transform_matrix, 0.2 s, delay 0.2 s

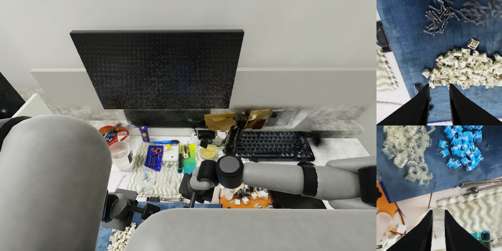R 308 38 85, 1 0 -100, 28 96 0, 13. L 241 252 98, 2 0 -100, -99 16 -2, 22. Base. Camera 63 62 715, 68 1 -74, 1 -100 0
right matrix: -0.960 0.280 0.008 0.308 0.280 0.960 0.000 0.038 -0.007 0.002 -1.000 0.085; gripper: 0.013
left matrix: -0.163 -0.986 0.020 0.241 -0.987 0.163 -0.001 0.252 -0.002 -0.020 -1.000 0.098; gripper: 0.022
base: 0.000 0.000 0.000

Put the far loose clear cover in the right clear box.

right matrix: -0.925 0.380 0.015 0.327 0.380 0.925 0.001 0.032 -0.013 0.007 -1.000 0.095; gripper: 0.000
left matrix: -0.078 -0.996 -0.034 0.168 -0.997 0.078 -0.002 0.223 0.005 0.034 -0.999 0.090; gripper: 0.024
